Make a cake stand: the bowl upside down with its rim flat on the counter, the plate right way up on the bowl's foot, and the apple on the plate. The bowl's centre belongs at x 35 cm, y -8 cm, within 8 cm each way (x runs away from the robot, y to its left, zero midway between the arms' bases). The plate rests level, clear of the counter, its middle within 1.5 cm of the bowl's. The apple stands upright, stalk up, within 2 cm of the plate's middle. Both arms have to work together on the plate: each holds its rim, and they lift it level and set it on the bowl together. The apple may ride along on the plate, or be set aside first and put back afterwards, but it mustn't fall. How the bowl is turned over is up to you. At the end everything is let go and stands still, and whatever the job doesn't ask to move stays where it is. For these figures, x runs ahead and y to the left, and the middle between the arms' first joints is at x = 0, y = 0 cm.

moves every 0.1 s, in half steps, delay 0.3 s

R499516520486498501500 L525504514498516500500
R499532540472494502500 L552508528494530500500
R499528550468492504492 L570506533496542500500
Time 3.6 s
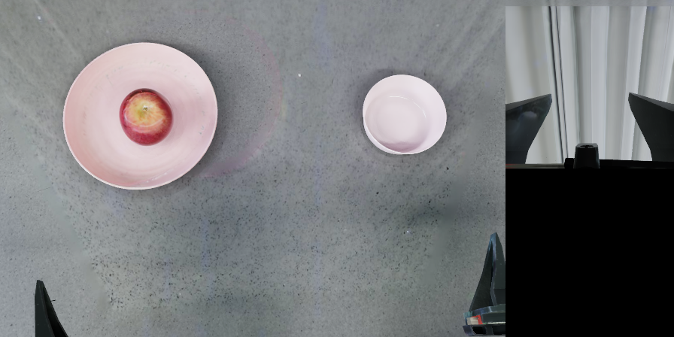C577 R569622263498514599400499498085 L438617250490512599400500490085

R496520552472492504492 L572500535500542500500
R496526552470492504492 L572496535500542500500
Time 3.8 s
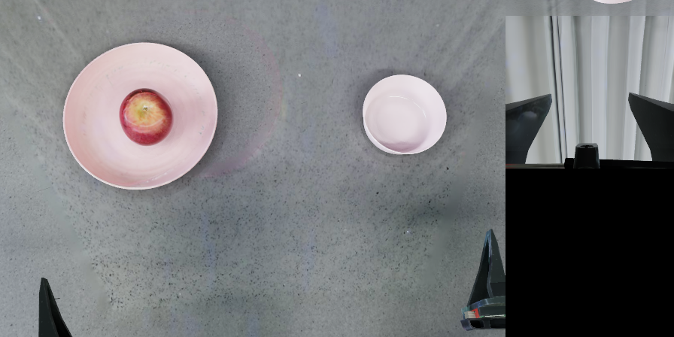C577 R569627266497527596400498497085 L441619252498516599400501498085

R498532552468492504500 L572494535500542500500
R496532552468490504495 L572490535502544500500
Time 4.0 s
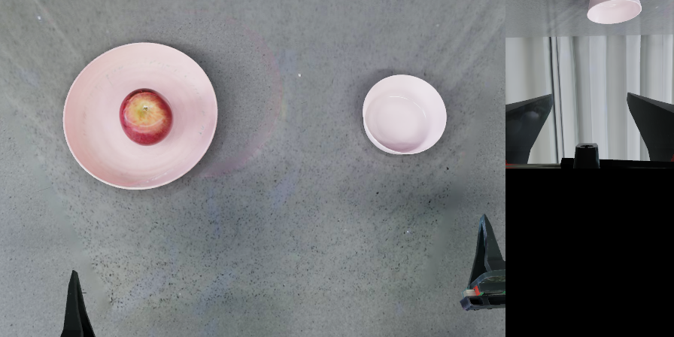C577 R569630271494537593400496495078 L448621255512518598401502512085

R497536550466490502500 L572492535502544500500
R497542546464492502494 L574494533502544500500
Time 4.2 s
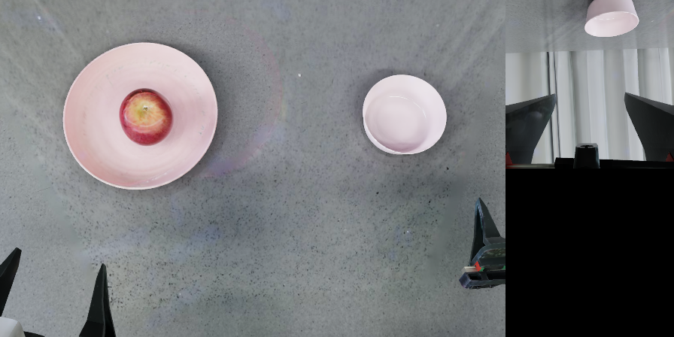C577 R569633276491548588400494494074 L454623259524521595403503524085

R499544544462492503495 L572496533500542498500
R499544544462492503494 L572500533498542498500
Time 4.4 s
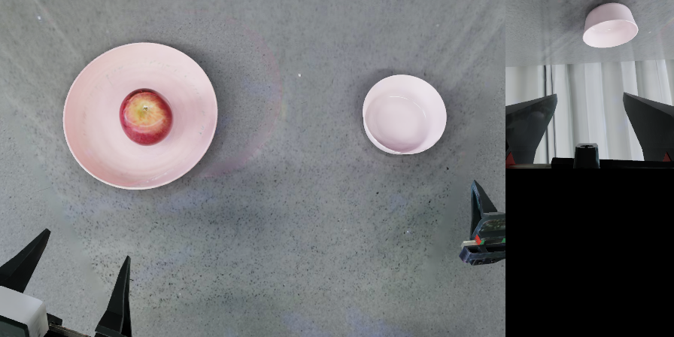C577 R569636281488557581401492491072 L461623262537522590407504537085

R497544544462492503500 L572502531498542500500
R497548540460492503495 L568508529498542500500
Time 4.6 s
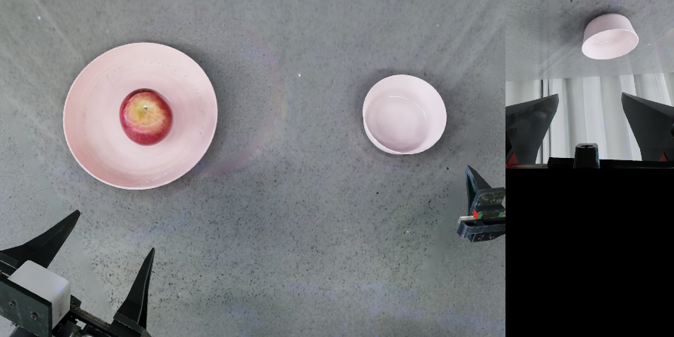C577 R569640286486566574401490490067 L467623265549523584413505549085

R495546540460490505500 L564516526498540500500
R495548538460490505494 L559528522498534500500
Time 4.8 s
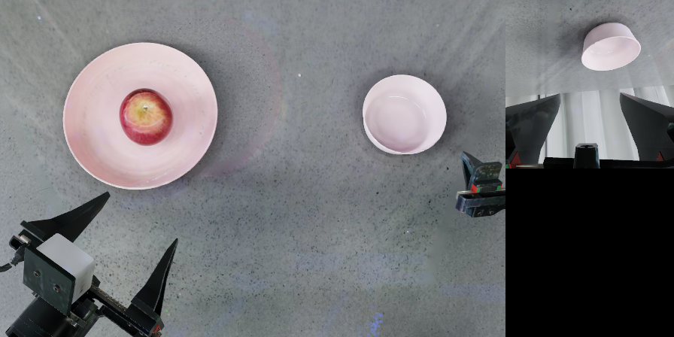C577 R569644291484575564401488490064 L474624269560524577420507560085

R498548536458492505495 L553536520498530500500
R498546532460492503494 L541542517500522500500
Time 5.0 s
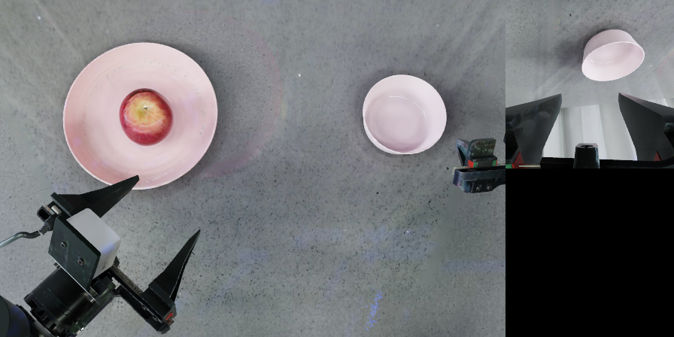C577 R569647296482582554402485489061 L480625272569525568428508569085

R496540524466492504500 L529540512500516500500
R495534516472494504500 L524534508502512500500
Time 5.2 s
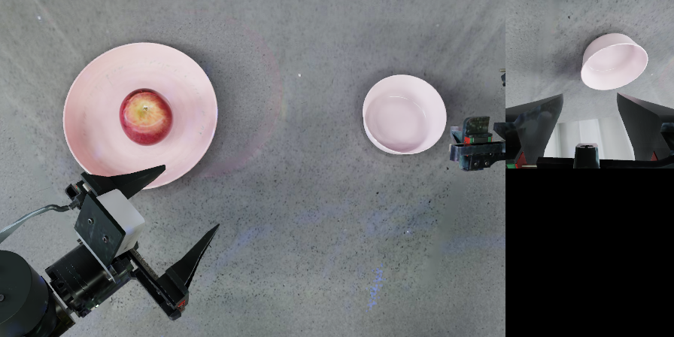C577 R568651301479588544402483488057 L484630274575526561435510575085

R496522504482496503500 L516520505502508500500
R496520502484496503500 L514518503502506500500
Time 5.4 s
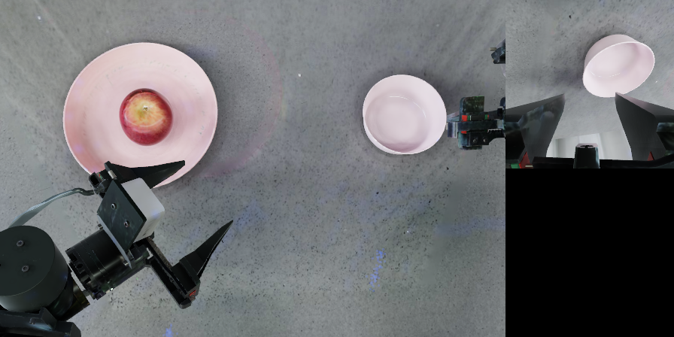C577 R569654305478592534403481488054 L487634275578527557439511578085

R496520506484496503500 L512520503502506500500
R496522506484496503500 L512522501500506500500
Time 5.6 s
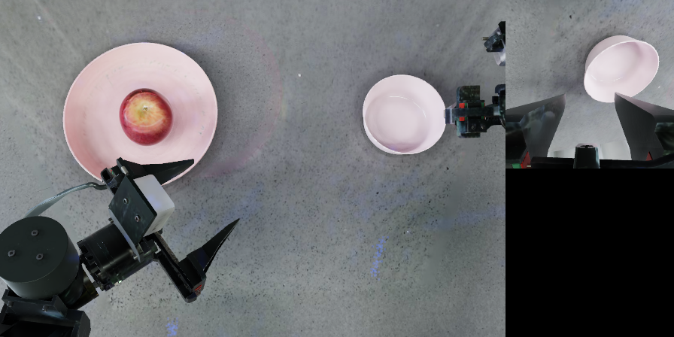C577 R569656306477593528403480489054 L488636276579527555440511580085

R494520502486496503500 L512516503500506500500
R494518502488496503500 L512516501502506500500
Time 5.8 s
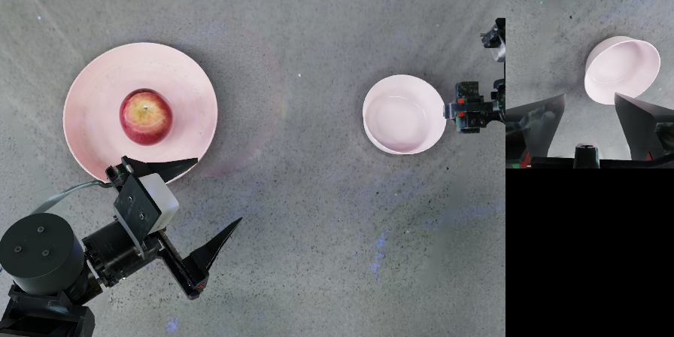C577 R569657308477594525403479489054 L489638276579527555441511580085

R494518502488496503500 L510518501500506500500
R496518502488498503500 L510518501500506500500
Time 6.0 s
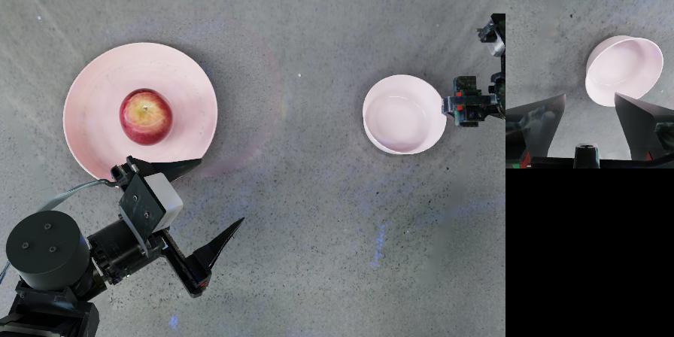C577 R569658309476595521403478489054 L490639277580527554442511581085

R496518502488498501500 L510516501
R496514498490498501500 L508510497
